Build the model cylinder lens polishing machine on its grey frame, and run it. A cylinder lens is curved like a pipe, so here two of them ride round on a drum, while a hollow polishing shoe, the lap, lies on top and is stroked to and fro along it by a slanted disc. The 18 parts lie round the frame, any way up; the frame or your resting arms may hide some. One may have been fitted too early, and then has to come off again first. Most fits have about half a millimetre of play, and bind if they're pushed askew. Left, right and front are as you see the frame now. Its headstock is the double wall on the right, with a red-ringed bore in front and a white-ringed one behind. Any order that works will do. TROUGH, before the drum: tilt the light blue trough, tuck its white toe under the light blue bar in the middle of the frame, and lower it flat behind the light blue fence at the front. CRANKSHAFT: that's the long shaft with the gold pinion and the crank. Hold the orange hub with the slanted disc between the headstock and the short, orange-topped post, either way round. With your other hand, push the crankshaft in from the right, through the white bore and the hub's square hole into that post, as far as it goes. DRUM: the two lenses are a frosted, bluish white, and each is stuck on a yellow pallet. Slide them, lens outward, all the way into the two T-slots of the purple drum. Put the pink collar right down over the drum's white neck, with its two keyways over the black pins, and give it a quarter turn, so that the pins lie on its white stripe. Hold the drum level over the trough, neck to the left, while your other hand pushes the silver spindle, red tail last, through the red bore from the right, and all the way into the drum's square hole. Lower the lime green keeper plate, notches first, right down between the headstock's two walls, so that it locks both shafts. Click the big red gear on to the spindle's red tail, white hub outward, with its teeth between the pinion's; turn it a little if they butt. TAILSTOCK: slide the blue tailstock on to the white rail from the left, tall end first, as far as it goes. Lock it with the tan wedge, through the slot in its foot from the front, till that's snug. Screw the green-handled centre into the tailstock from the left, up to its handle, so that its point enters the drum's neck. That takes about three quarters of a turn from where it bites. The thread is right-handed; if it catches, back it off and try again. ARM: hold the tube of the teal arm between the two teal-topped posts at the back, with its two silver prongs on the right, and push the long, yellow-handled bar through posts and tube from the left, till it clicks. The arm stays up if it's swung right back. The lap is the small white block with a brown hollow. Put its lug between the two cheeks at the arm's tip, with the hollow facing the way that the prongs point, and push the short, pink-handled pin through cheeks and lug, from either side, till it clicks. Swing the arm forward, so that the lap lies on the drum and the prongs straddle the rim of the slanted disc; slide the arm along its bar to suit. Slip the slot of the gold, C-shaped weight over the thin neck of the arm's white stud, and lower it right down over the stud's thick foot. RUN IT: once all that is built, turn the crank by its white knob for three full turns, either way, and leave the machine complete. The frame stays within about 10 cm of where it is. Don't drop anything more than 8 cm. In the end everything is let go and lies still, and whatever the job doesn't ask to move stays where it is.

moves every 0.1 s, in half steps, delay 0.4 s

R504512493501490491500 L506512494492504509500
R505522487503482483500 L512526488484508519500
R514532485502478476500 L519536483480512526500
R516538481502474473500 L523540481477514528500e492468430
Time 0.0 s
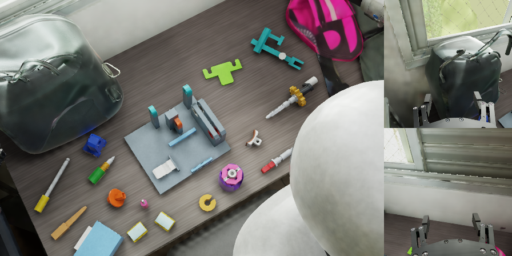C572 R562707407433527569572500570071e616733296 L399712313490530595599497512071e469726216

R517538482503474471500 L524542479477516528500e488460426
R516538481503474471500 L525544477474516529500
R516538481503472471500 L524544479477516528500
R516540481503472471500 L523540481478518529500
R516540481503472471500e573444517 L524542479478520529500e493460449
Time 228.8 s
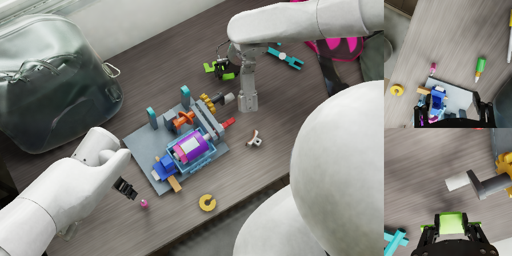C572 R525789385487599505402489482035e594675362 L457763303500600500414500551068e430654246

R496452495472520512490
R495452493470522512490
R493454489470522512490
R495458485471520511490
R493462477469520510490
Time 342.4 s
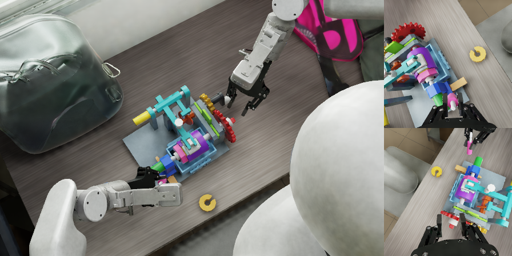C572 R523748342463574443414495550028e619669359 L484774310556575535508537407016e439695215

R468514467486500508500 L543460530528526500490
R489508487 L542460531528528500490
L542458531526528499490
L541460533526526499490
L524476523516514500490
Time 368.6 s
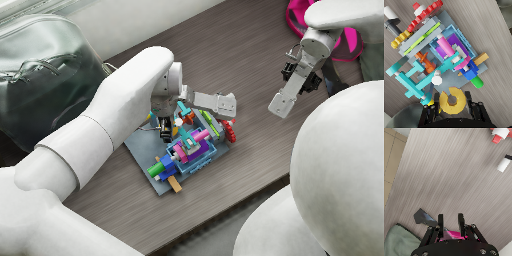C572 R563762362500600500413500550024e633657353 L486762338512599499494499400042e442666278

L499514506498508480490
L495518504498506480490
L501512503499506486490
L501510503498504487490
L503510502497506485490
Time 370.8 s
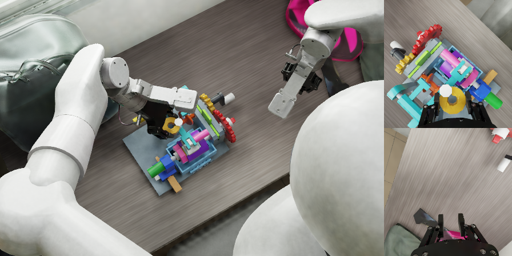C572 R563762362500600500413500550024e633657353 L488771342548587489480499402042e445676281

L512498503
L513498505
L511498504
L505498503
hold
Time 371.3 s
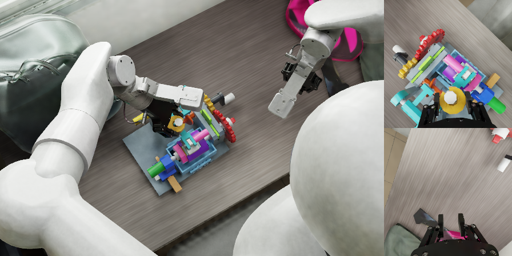C572 R563762362500600500413500550024e633657353 L491771343548587489480499402042e447674283

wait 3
L502506501
L502512501
L503514499
L501510498
L499512497
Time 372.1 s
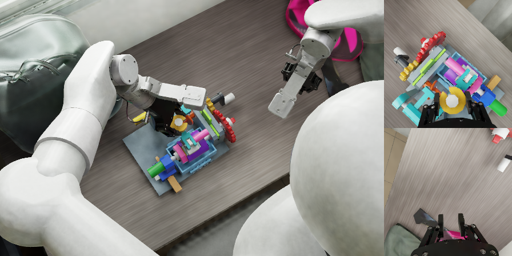C572 R563762362500600500413500550024e633657353 L492771343548587490480499402042e447674283

L501514498
L501512498e510496511
L501506498e508494510
hold
hold
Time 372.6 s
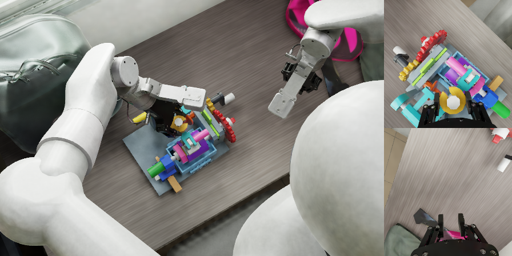C572 R563762362500600500413500550024e633657353 L492774343548587490481499402042e448675284

hold
L500502500498500499514
L502500501500500500509
L503500499500500500508
hold
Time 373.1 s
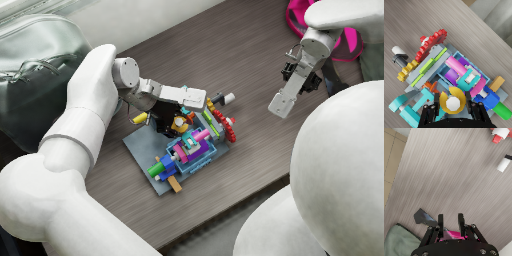C572 R563762362500600500413500550024e633657353 L493774343548587490480499402042e449675285

hold
hold
hold
hold
R484514507494504510508 L487480502
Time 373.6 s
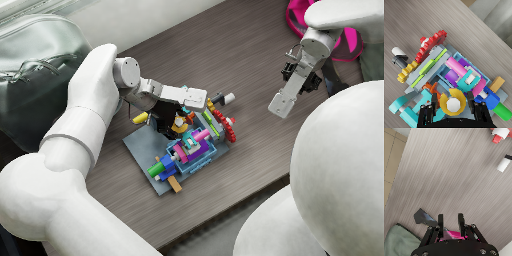C572 R562763362499600500413499550025e633658353 L492774343548587489480499402050e448674285

R470526512488510521508 L476460505
R465536521485514526506 L478458510504508505500
R462540522483514529500 L487470511508518510500
R460542521483516529500 L494480510513528514500
R461542519484516528500 L496486511513534517500
R459544518484514528500 L498490515513536517500
R460546516481514528500 L497492517513534517500
R460548513481514528500 L498492515512534519500e522466522
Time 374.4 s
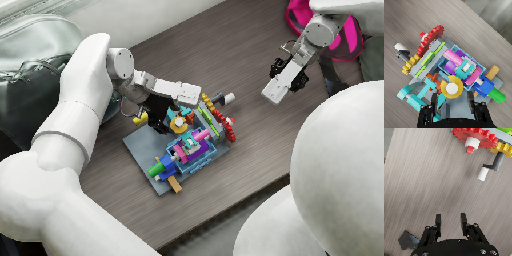C572 R552770367475596489421487559032e633663354 L488767345541590489470502405050e448669285

R461548512483514529500 L500494516512534519500e525466521
R461548507484514528500e477556503 L500496516512534519500
R467544504484512523500 L499498513511530516500
R476536498488508516500 L501498510508522510500
R481530496491506511500 L502500508507518509500
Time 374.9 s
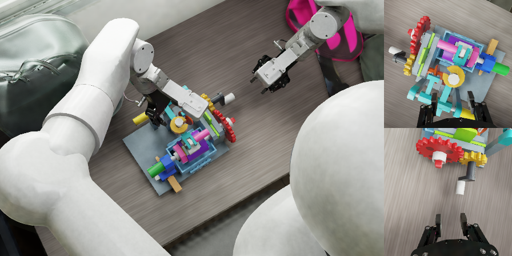C572 R540779371448583480434476571032e629671355 L486765349522597490442505419050e452663290

R479524497494506510500 L500502507507516509500
R482522499495504509500 L504500505505516507500
R486518496493504508500 L502500504503514506500
R488514497496504507500 L502502504504510505500e498506499
R492510498 L503502502502508504500e495508497
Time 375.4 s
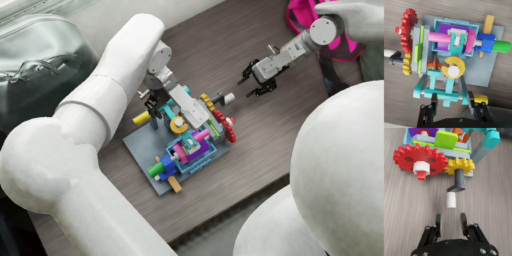C572 R534787372435572477443474578032e624681356 L485765352510599494427504432050e455660292

R494506499 L504506500502508504500
R496502502 L502510504504512505500
R497500501 L505514503506514506500
L504512500504512505500
L505506499501506503500
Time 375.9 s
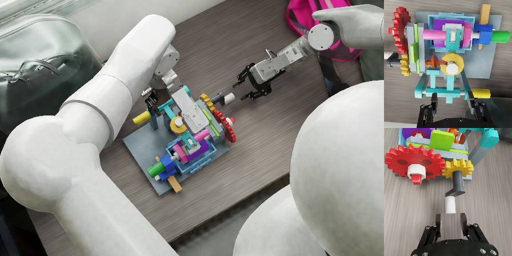C572 R532790371431569476446474580032e622685356 L484766353505600497421502439050e456660293

hold
hold
hold
hold
R482518494 L501510498500502500473
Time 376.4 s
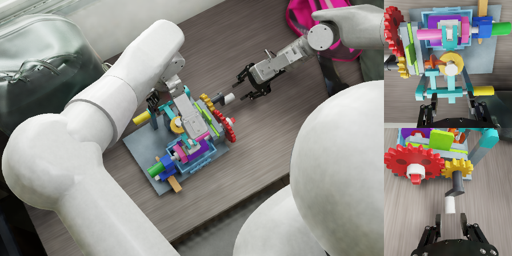C572 R532790372431569476446474580032e621685356 L485768354501600500417501444050e457660293

R468536488 L501520498500500500473
R475528488 L501516498500500500481
R481526489 L500514500
R480526495 L499516502
R478528490 L500518500e497524498
R488514493 L502518501e497526498
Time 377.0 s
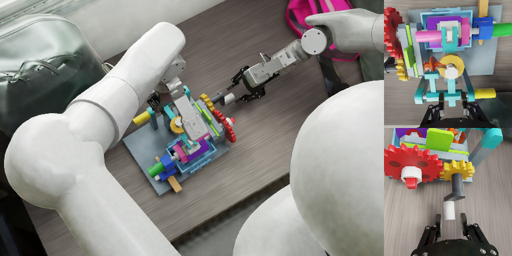C572 R527794370431568476446474580032e617688356 L485770353501600499417501445024e457662294

R497506498 L502520501
L500520500
L502516501
L502514501
L502512501
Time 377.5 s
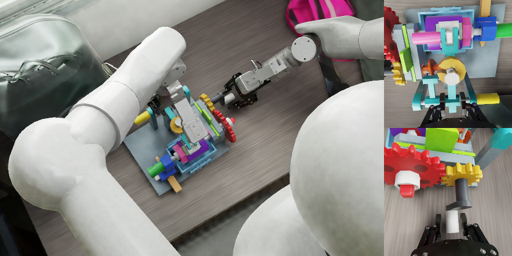C572 R524798369431568476446474580032e613692356 L485774354501600500417500445024e457665294

L500514500
L500514500e498522496
L500510500e496520495
L503504499
hold
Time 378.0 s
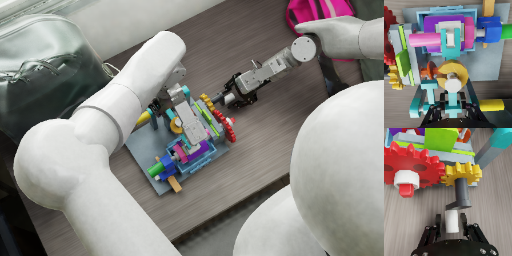C572 R524798369431569477446473580032e613692356 L485778354501600500417501445024e458668294

hold
hold
R501500498499500502468 L500498500501500503476
R501500498499500502468 L500500500501500503476
R502500501500500500480 L502500501500500500486
R502500501500500500482 L502500501500500500487
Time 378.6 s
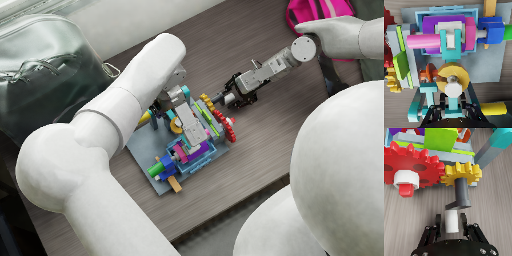C572 R524798369431568477446473580032e613692356 L485779354501600500417501445024e458671294

R502500501500500500482 L502500501500500500487
R502500501500500500482
hold
hold
hold
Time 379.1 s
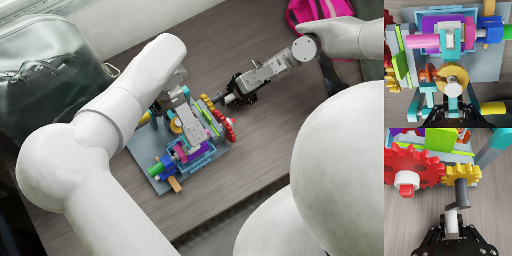C572 R524798369430568476447473580019e613692356 L485779354500600500417500445014e458671294

hold
L500500500500500500514
L500500500500500500506
hold
hold
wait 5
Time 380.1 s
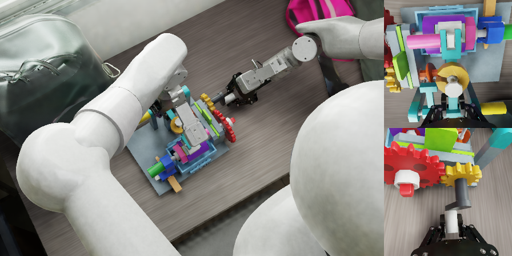C572 R524798369430568476447473580019e612692356 L485779354500600500417500445020e458670294

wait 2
R492502509500500500514 L498498499500500500489
R486502520 L497498498500498500489
R483500525 L495498497500498500492
R480496518500500500493 L495498497500500500495
R485496510500500500490 L497498498500500500495
R484490511501500503493 L498500499500502500495
R487488514 L498500499500502500504
R486488515 L498500496
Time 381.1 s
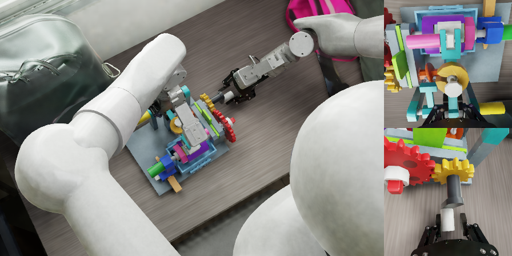C572 R523799373431569476446474580029e610693356 L484779353500600500417500444014e457670294

R488490509 Le492510493
R489488507 Le492510493
R490488506 L501500498
R489484507
R490486506
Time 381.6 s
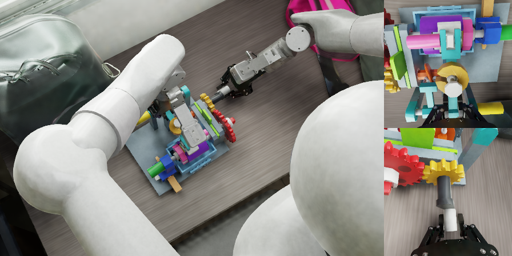C572 R521797375431568476446474580022e608693356 L484779353500600500417500445014e457670293

R493490505
R494496503
R495496501
R495496501
R495496501
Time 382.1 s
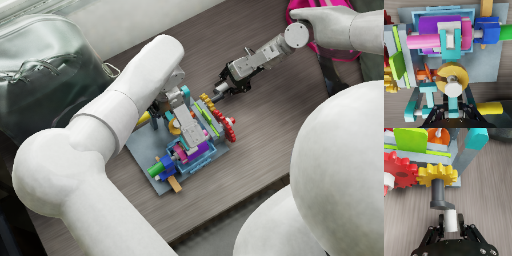C572 R520795376431568476446474580022e608692357 L484779353500600500417500444014e456671292

R496498500
R496498500
hold
hold
hold
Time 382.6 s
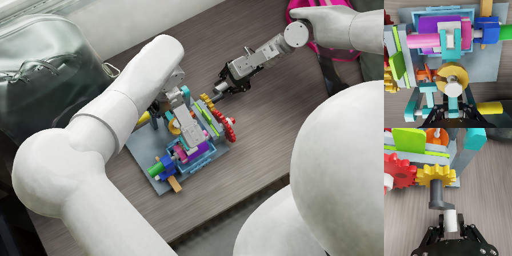C572 R519795377431568476446473580022e608692357 L484779353500600500417500445014e456671292

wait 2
R499494502500500500478 L497500498500500500514
R500488504500500500478 L493500496500500500506
R500482507500500500483 L493500496
R498478508500500500483
R499476506500500500483 L499500502
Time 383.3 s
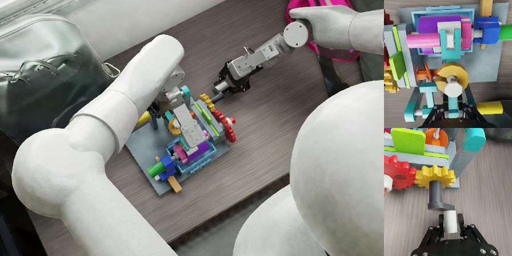C572 R519795376431568476446473580018e608692357 L484779352500600500417500445016e456671292

R501476503
R503478499 L501500503
R504478498 L503500502
R506480494 L503502502
R507480492 L502502504
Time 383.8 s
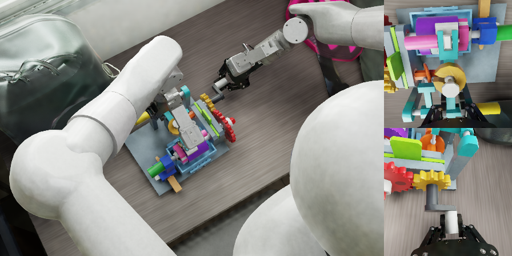C572 R519791377431568476446474580018e610689357 L483779352500600500417500445020e455671292

R506488494
R507492492 L503500502
R507492492
R508492491 L504500500e499512497
R509494489 Le498514496
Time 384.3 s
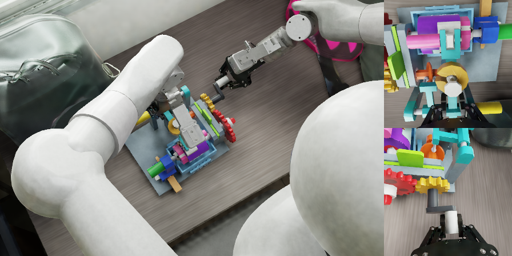C572 R519787376431568476446474580018e613686358 L484779353500600500417500445020e456672292

R510494487 L504502500
R510494487
R508498491
R506500494
R505502496
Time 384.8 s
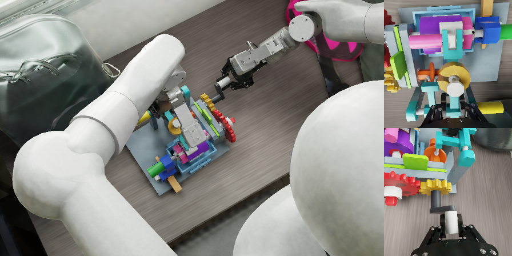C572 R520785374431568477447473580018e615685358 L484779353500600500417500445020e456673292

R505502496
R504502498
R504502498
R504502498
R504502498
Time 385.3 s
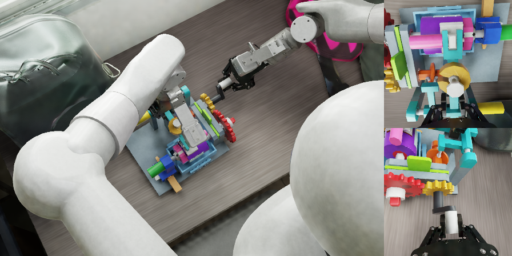C572 R521784374430568476447473580018e617684358 L484779353500600500417500445020e456673292

R504502498
R503502499
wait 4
R509500489500500500514 L501500503
R515498479 L504500505
R518500473 L505500503
R517500475498500499493 L506500501
R511504481499500497490 L504500500
R511508485499500497493 L503500502
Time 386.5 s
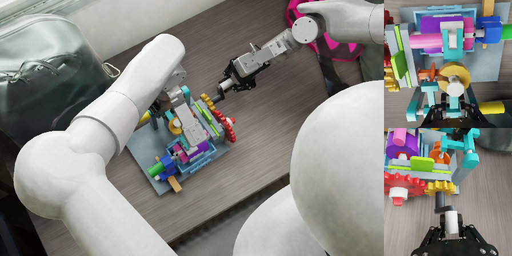C572 R523784371430568476447473580030e618683357 L485779354500600500417500445020e456673292

R506506490
R507508488 L503500502
R506506490
R505506491
R502508492
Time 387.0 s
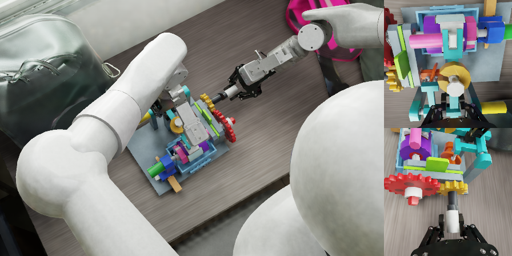C572 R525785368431569476446474580022e621683356 L485779354500600500417500445020e457673293

R502510492 L502500501
R503512490
R501508494
R500504496
hold
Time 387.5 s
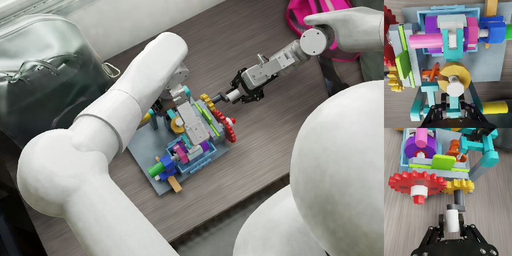C572 R527787366431569476446474580022e622683356 L486779354500600500417500445020e457673293

hold
hold
R498506499501500503494 L502500501
R499512497501500503494
R501518494500500500488
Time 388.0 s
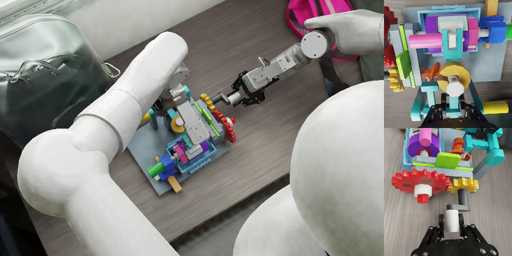C572 R527788365431569476446474580022e622684356 L486779354500600500417500445020e457673293

R503520495499500497489 L502500501
R503524495498500499490 L500500500
R502526497500500500494
R500526500501500498494 L498500499
R498524503499500497494 L497500498
R496522507498500499504 L495500497
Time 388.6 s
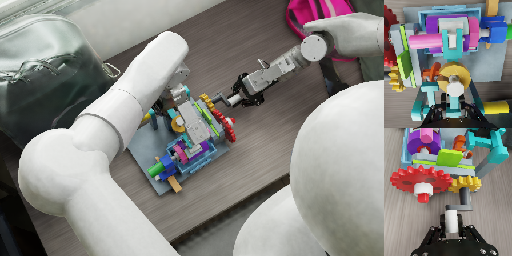C572 R527791365430568476446473580018e620686356 L486779354500600500417500445020e457674293

R495520509 L493500496
R497514505 L495500497
R496510507 L495500497
R495510509 L495500497
R495510509 L494500499
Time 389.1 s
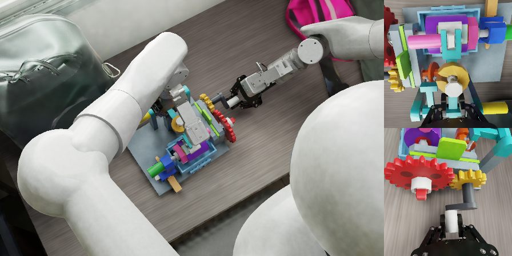C572 R526796366430568476446474580018e617689356 L486779354501600499417500444020e457674293

R494508510 L496500500
R493506512 L496500500
R492506514 L496500500
R494504510 L496500500
R496502507
